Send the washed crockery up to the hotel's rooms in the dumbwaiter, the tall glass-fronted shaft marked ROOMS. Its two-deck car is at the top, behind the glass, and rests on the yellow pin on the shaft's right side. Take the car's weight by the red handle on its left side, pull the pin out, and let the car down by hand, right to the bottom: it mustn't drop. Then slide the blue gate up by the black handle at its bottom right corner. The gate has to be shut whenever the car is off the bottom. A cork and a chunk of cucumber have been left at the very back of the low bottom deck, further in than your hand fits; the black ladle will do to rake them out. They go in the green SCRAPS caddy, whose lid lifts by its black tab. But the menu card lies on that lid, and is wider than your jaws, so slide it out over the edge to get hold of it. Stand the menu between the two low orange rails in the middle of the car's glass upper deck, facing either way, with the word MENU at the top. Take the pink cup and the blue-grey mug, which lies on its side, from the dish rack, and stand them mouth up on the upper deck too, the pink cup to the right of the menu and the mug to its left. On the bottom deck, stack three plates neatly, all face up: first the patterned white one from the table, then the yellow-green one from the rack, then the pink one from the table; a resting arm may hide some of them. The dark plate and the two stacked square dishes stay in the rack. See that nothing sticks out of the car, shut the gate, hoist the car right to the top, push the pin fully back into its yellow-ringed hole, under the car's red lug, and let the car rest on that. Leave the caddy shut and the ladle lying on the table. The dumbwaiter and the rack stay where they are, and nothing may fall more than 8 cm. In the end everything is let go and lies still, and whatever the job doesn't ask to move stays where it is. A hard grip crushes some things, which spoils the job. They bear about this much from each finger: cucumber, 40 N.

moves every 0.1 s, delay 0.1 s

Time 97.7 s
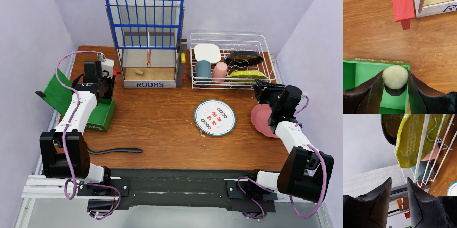C561 R603684395500530595500595470024 L434700387500575566599510488033

L456526487488505494490
L471539492492506496490
L493547493496507497490
L503552493497507497490
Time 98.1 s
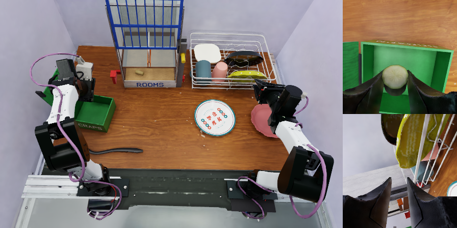C561 R603684395500530595500595470024 L420708383502582557599504490033

L506548493498506498490
L504540495499504498490
L501522500502504499490
L500510503503503500490
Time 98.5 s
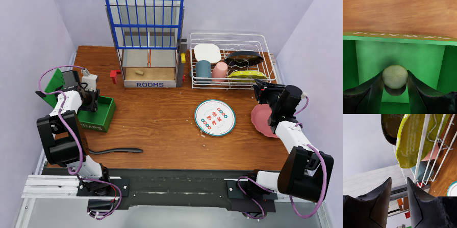C561 R603684395500530595500595470024 L422723379506586550599500487033

L500502504504503500490
L501501503503503500490
L500502500502503499490
L500502500502503499490
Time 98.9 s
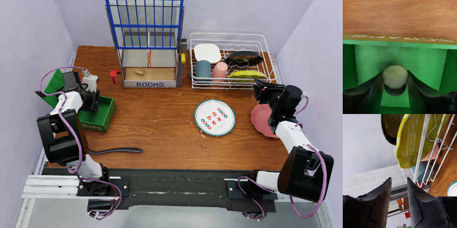C561 R603684395500530595500595470024 L422724381507585552599501486033

L501503499
L501502499
hold
hold
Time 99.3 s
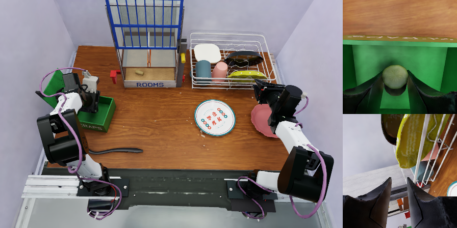C561 R603684395500530595500595470024 L422725380509585552599500483033

hold
hold
hold
L500499500500499500528
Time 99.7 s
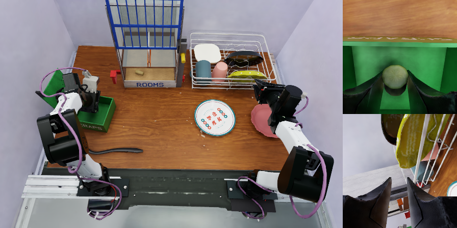C561 R603684395500530595500595470024 L422725380509584553599500483033

L500499499500499500528
L500499499500499500524
hold
hold
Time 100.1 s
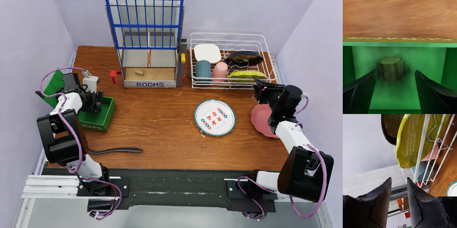C561 R603684395500530595500595470024 L422725380509584553599500483060

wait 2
L499488495498498500500
L499477490495497500500
L498447508505495505500
L496419529517493511500
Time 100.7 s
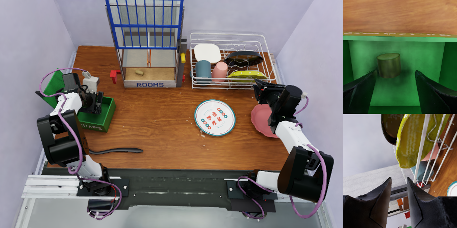C561 R603684395500530595500595470024 L422722378509586550599499484060

L511423540527493515500
L531440540531495516500
L545465535531495512500
L546480532532494509500
